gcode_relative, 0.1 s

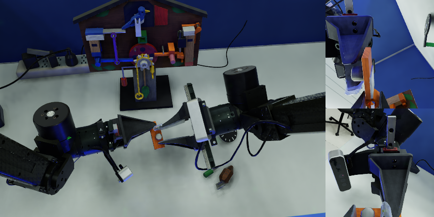R 314 -9 152, -9 98 -19, 86 17 49, 24. L 343 15 149, 19 -98 0, 49 10 -86, 13. Camera -43 22 618, 68 -6 -73, -9 -100 0

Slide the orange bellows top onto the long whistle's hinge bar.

T1 G91 G1 X0.2 Y-0.5 Z-0.1 A0.0 B0.0 C0.0 S23.8
T2 G91 G1 X0.0 Y0.0 Z0.0 A0.0 B0.0 C0.0 S0.0
